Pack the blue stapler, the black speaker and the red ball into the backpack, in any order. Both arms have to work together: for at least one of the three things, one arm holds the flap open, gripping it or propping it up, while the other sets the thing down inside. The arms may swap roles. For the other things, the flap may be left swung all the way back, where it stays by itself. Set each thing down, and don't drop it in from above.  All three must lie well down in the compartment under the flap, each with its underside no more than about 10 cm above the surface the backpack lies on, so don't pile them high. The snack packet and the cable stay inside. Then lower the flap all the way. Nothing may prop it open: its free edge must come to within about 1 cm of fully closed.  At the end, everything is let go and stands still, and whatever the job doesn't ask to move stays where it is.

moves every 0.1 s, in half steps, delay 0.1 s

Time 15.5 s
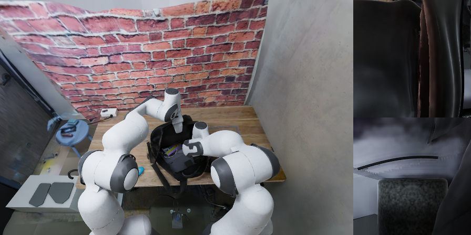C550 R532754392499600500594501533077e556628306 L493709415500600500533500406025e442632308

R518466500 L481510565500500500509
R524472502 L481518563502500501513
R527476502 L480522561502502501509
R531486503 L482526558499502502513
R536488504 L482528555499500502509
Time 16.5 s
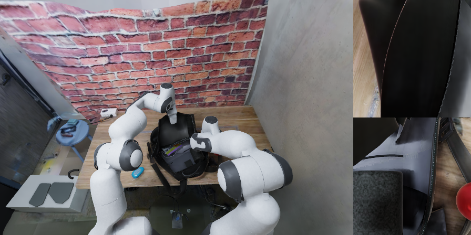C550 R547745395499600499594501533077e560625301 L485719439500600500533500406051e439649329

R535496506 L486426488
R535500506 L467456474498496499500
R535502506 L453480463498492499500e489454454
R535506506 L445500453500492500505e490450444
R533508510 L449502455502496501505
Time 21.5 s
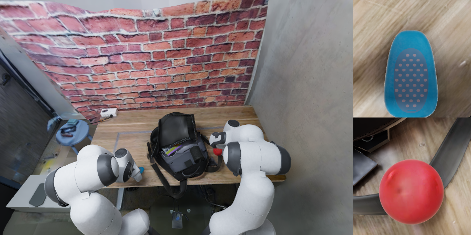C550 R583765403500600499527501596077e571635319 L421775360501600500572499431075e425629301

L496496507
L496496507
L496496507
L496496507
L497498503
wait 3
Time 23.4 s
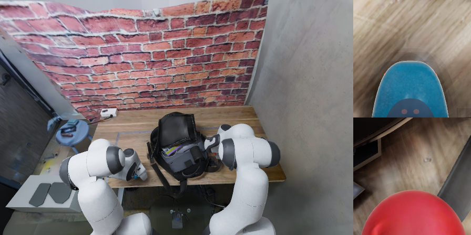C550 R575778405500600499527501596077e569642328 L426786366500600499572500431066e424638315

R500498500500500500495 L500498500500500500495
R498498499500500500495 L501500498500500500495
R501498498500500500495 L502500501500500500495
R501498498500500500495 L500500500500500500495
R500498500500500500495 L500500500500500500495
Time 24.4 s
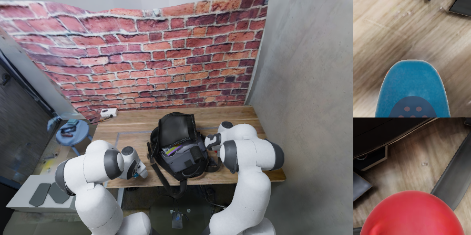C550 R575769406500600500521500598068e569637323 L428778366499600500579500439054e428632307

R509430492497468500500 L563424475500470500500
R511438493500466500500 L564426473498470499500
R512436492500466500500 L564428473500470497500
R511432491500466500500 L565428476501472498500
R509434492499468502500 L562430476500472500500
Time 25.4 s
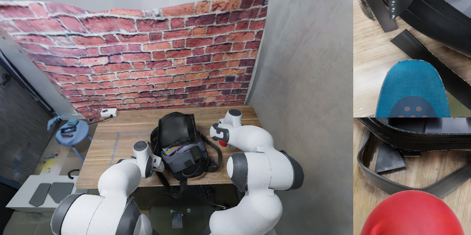C550 R580741404501600499476501597068e569626304 L453749356500600499597500476054e450621269

hold
hold
L516500509502492501500
L534500516500486500500
R500498500500498500500 L555500525500484500500
L559500529499480502500
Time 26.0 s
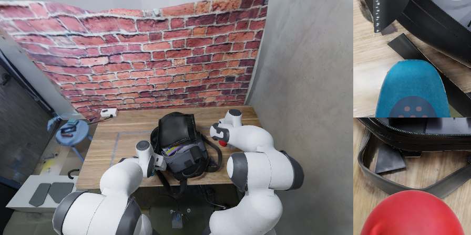C550 R580741404500600499476501597068e569626304 L458749358500600500599500483054e450621271

L561500530499478502500
L559500529499478502500
R498500499500498500500 L558500531500478500500
L559500529500478500500
R501500498500498500500 L562500529500478500500
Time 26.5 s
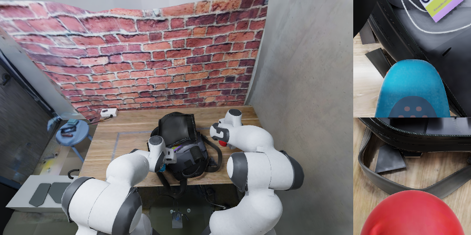C550 R580741404500600499474501597068e569626304 L474748366500600500600500503054e450622279

L559500529499478502500
R501500498500498500500 L559498529499478502500
L561498530497478500500
R498500499500496500500 L562500529500478500500
L562502529500478500500
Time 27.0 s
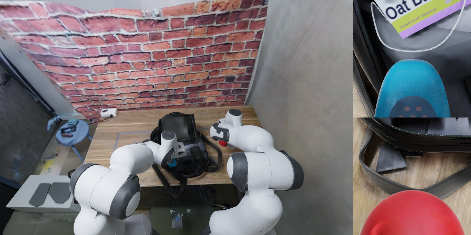C550 R580741404500600499473501596068e569626304 L490748373500600500597500524054e447624291

L546522523499478502500
R500500500500498500500 L533542517499480502500
L512562510500484500500
R500500500500496500500 L505566504501488498500
L499538502502494501500
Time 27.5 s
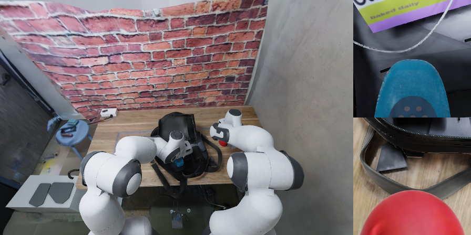C550 R580741404500600499470501595068e569626304 L498759377500600499591500541054e445630306

L502532504
L502530504
L503542503
L500528503
R500500500500498500500 L502514504
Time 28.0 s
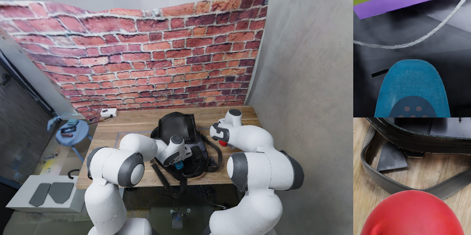C550 R580741404500600499469501595068e569626304 L498768377500600499591500542054e445635313

L503514503
L502514501
L500514503
L499510504
R500500500500498500500 L502514501
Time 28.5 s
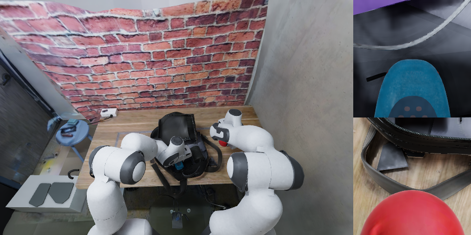C550 R580741404500600499469501595068e569626304 L498770377500600500591501542054e446636315

L504516501
L503516503
L502514504
L502510501500498500514
L502504501500498500512
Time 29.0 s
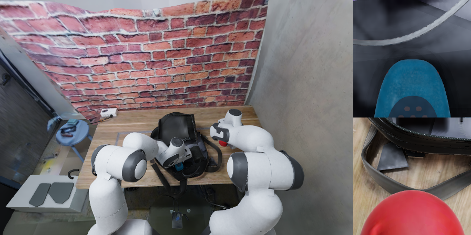C550 R580741404500600499468501595068e569626304 L498774377500600499591501542057e446638317

L502500501500500500508
hold
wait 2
L500482500
L500462500
L500436500
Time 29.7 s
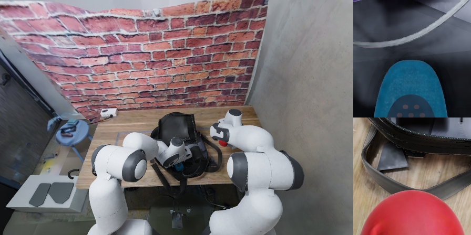C550 R580741404500600499468501595068e569626304 L499770377500600500591500542066e446636315

L498428499
L497432503498506499500
L498438509498512499500
L499442520498522499500
L500440528500532500500
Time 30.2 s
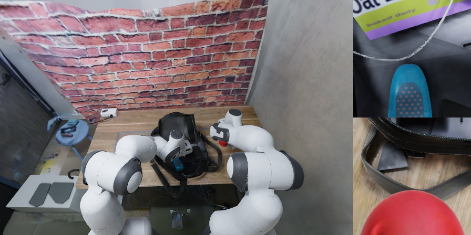C550 R580741404500600499468501595068e569626304 L498753380500600500594500533066e445630305

L497438534498536499500
L496440536498536499500
L497440534497536500500
L500440534499536502500
R482500493 L500440534500534500500
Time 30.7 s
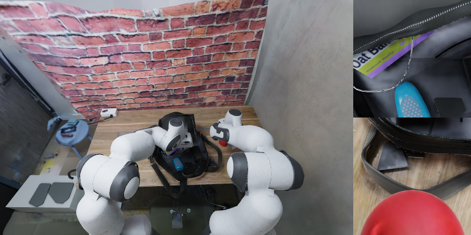C550 R580741404500600499468501595068e569626304 L498739388500600500600500502066e444628301

R463500487 L497440534498534499500
R443498481 L494442535498536499500
R436496480 L496442539498536499500
R437498478 L495446543500536500500
R437500478 L494452545497538500500
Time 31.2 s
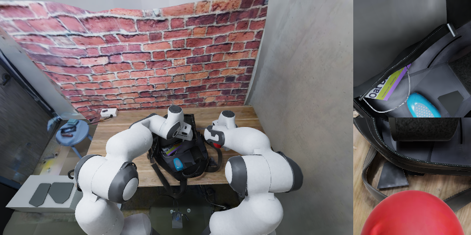C550 R568741400500600499467501595068e567625301 L497723398500600501595500469066e443627300

R437500478 L490458549497538500500
R436500480 L487462552498536499500
R436498480 L486466556500536500500
R439498480 L485470558500538500500
R437498478 L482474561499538502500
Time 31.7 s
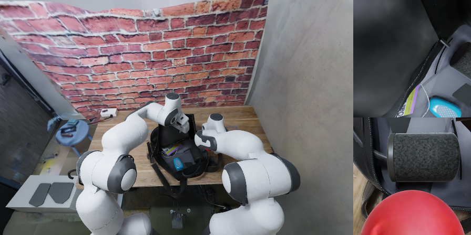C550 R551740395500600499467501594068e563624298 L494713411500600500578500437066e440631308

R436500480 L480478564499536502500
R436500480 L481482565499536502500
R436500480 L481484565498536499500
R437498478 L478484566498536499500
R436498480 L477484567500536500500
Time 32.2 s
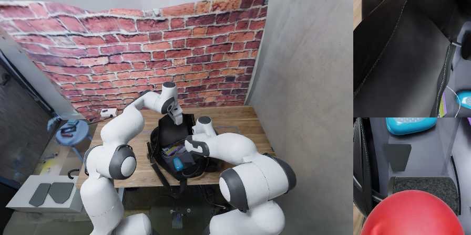C550 R533740389500600499467501594068e560623295 L488707429500600500549500413066e437641321

R436498480 L483500554499530502500e510538540
R436498480 L491516542499524502500e511534533
R439504480 L495542525500512500500
R442512482 L496560515
R462538489 L496558505
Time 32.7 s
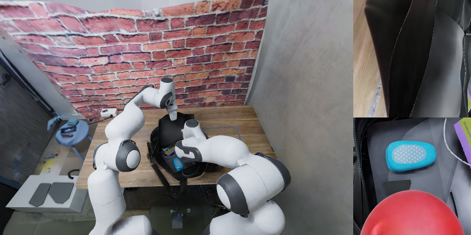C550 R518740384500600499467501595068e557623295 L485712438500600499533499405066e438648329

R481560497 L502542501
R497574503 L500518500
R499570504 L499514502
R500538503 L499510502
R500532503 L499510502
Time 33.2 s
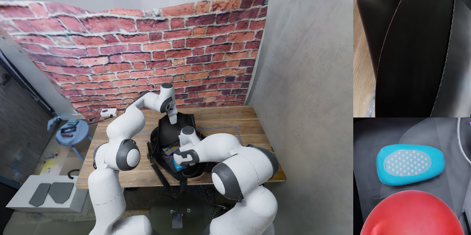C550 R514756383500600499468501595068e555628306 L485721439500600499533499405066e437650330

R499532502 L500508500
R497546500 L500510500
R499530502 L499506502
R500516503 L499508502
R499512502 L499512502
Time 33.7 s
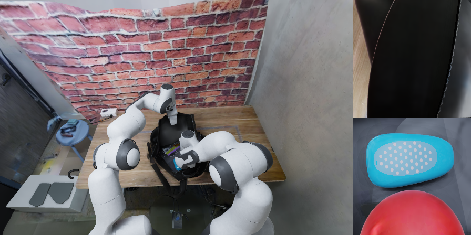C550 R514763383500600499468501595068e554630311 L485722438500600499533500406066e437651330

R500516500 L499512502
R499516502 L499506502
R499512502
R499514502
R499516502
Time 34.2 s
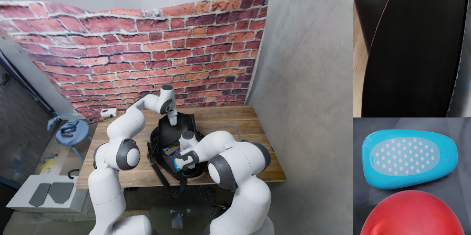C550 R514766382500600499468501595068e554632313 L485724439500600500533500406066e437651331

R500518503
R500520503
R499516502
R499512502
R499508502
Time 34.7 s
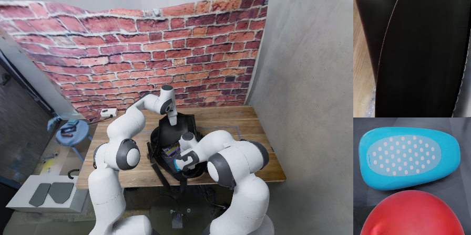C550 R514768382500600499468501595068e554633315 L485724439500600500533500406066e437651331

R499508502
R499508502
R499508502
R499508502
R499508502
R499508502
R499508502
R499508502
R499508502
R499508502
R499502502502500501514
R499496502502500501511
R499476502500500500508
R500458500
R501438498
